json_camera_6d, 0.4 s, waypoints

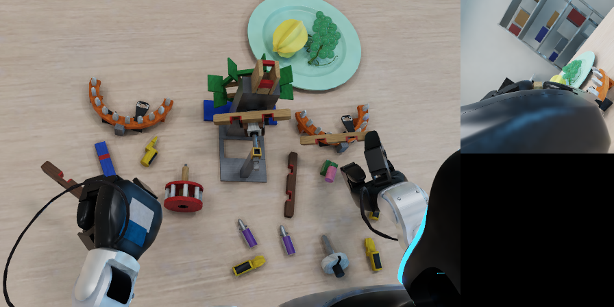R 230 -27 741, -11 -96 25, 39 19 90, 12, tips -32 77 130, -33 95 124, -59 42 53. L -172 79 616, -56 6 82, 57 -69 45, 13, tips 23 74 117, 24 94 119, 54 44 49. Camera 728, 19 -41 -89
{"right": {"position": [0.230, -0.027, 0.741], "rotation": [0.916, -0.193, -0.352, 0.386, 0.187, 0.903], "gripper": 0.012, "thumb": [-0.032, 0.077, 0.130], "index": [-0.033, 0.095, 0.124], "middle": [-0.059, 0.042, 0.053]}, "left": {"position": [-0.172, 0.079, 0.616], "rotation": [-0.595, -0.723, -0.351, 0.573, -0.688, 0.445], "gripper": 0.013, "thumb": [0.023, 0.074, 0.117], "index": [0.024, 0.094, 0.119], "middle": [0.054, 0.044, 0.049]}}

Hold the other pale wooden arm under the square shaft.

{"right": {"position": [0.205, -0.029, 0.745], "rotation": [0.963, -0.209, -0.169, 0.230, 0.317, 0.920], "gripper": 0.000, "thumb": [-0.032, 0.077, 0.130], "index": [-0.033, 0.095, 0.124], "middle": [-0.059, 0.042, 0.053]}, "left": {"position": [-0.172, 0.079, 0.617], "rotation": [-0.595, -0.723, -0.350, 0.573, -0.688, 0.445], "gripper": 0.000, "thumb": [0.023, 0.074, 0.117], "index": [0.024, 0.094, 0.119], "middle": [0.054, 0.044, 0.049]}}
